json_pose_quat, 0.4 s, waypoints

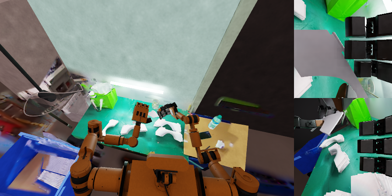R 615 -5 215, -45 89 3, 0 -3 100, 46, tips -133 -53 131, -145 -104 130, -123 -133 129, -101 -159 115. L 557 147 232, 19 19 -96, 72 64 27, 10, tips -136 66 122, -125 96 117, -82 102 107, -59 126 101. Camera -74 73 1258, 63 4 -78, 8 -100 1
{"right": {"position": [0.615, -0.005, 0.215], "rotation": [0.161, 0.165, -0.678, -0.698], "gripper": 0.046, "thumb": [-0.133, -0.053, 0.131], "index": [-0.145, -0.104, 0.130], "middle": [-0.123, -0.133, 0.129], "ring": [-0.101, -0.159, 0.115]}, "left": {"position": [0.557, 0.147, 0.232], "rotation": [0.049, 0.408, 0.903, 0.125], "gripper": 0.010, "thumb": [-0.136, 0.066, 0.122], "index": [-0.125, 0.096, 0.117], "middle": [-0.082, 0.102, 0.107], "ring": [-0.059, 0.126, 0.101]}}

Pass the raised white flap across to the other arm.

{"right": {"position": [0.616, -0.005, 0.218], "rotation": [0.162, 0.167, -0.677, -0.698], "gripper": 0.045, "middle": [-0.123, -0.132, 0.128], "ring": [-0.100, -0.158, 0.115]}, "left": {"position": [0.564, 0.137, 0.240], "rotation": [0.045, 0.394, 0.909, 0.127], "gripper": 0.009, "index": [-0.125, 0.097, 0.118], "ring": [-0.059, 0.127, 0.101]}}
